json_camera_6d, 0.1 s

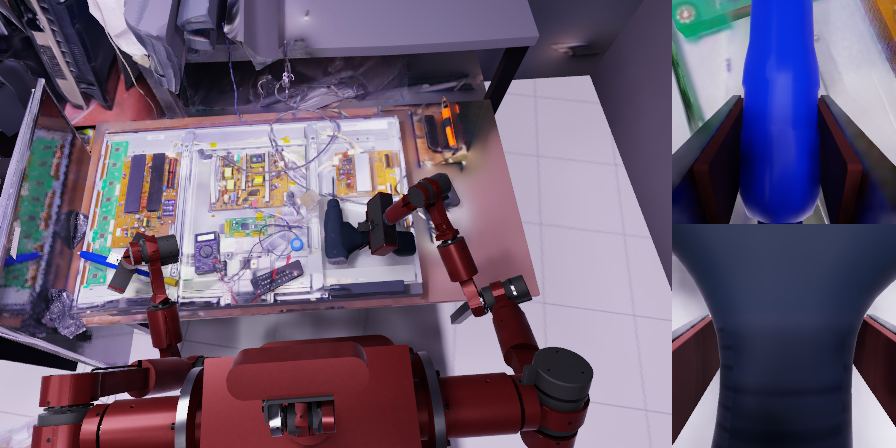R 81 42 1303, -41 38 83, -6 -92 40, 62. L -608 127 1278, -48 20 86, 29 -88 37, 27. Camera 1244, -1 -40 -92
{"right": {"position": [0.081, 0.042, 1.303], "rotation": [-0.908, -0.119, -0.401, -0.055, -0.917, 0.396], "gripper": 0.062}, "left": {"position": [-0.608, 0.127, 1.278], "rotation": [-0.829, -0.428, -0.361, 0.294, -0.881, 0.371], "gripper": 0.027}}

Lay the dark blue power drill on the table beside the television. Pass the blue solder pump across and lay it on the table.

{"right": {"position": [0.081, 0.038, 1.294], "rotation": [-0.909, -0.119, -0.400, -0.055, -0.916, 0.396], "gripper": 0.022}, "left": {"position": [-0.608, 0.124, 1.269], "rotation": [-0.828, -0.429, -0.360, 0.295, -0.881, 0.370], "gripper": 0.000}}
